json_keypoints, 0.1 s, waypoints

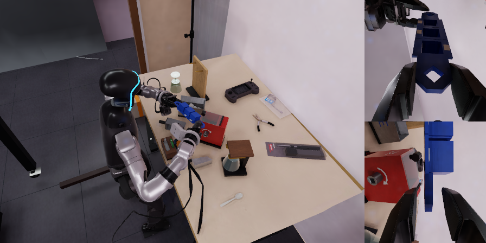R 298 -119 240, 63 72 -28, 29 12 95, 29. L 264 33 228, 36 -90 25, 90 27 -34, 36. Camera 29 -636 965, 23 60 -77, 93 -36 0
{"right": {"points": [222.9, -205.3, 274.0, 291.3, -121.4, 216.6, 305.7, -115.6, 263.6]}, "left": {"points": [221.3, 140.8, 198.6, 289.7, 40.3, 218.8, 239.2, 25.3, 237.8]}}

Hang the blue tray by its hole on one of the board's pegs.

{"right": {"points": [228.3, -197.7, 270.1, 297.2, -114.7, 211.9, 311.9, -108.7, 259.2]}, "left": {"points": [223.0, 140.9, 197.2, 274.1, 35.3, 224.3, 256.0, 30.2, 231.1]}}
